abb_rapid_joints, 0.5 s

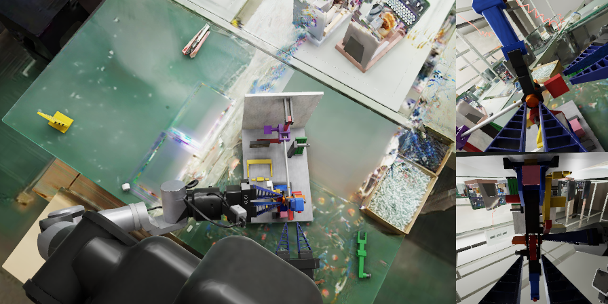R joints -4 -46 71 -96 -55 -56 57, 277 -75 147, 83 56 2, -56 83 0, 28. L joints 3 33 -37 -101 157 23 -95, 319 -11 154, 56 -83 0, -69 -47 -55, 20. Camera 118 25 1130, 24 15 -96, 53 -85 0
T_ROB_R: MoveAbsJ [-3.8,-46.5,70.5,-95.7,-55.1,-56.4,57.4], vmax, fine, tool0;
T_ROB_R: g_MoveTo 28.1;
T_ROB_L: MoveAbsJ [3.0,32.6,-37.2,-101.2,156.9,23.1,-94.9], vmax, fine, tool0;
T_ROB_L: g_MoveTo 19.6;

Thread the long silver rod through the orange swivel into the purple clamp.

T_ROB_R: MoveAbsJ [-3.6,-46.7,70.7,-95.8,-54.9,-56.7,57.5], vmax, fine, tool0;
T_ROB_R: g_MoveTo 29.3;
T_ROB_L: MoveAbsJ [3.6,32.8,-37.0,-101.5,156.9,23.5,-94.8], vmax, fine, tool0;
T_ROB_L: g_MoveTo 13.2;
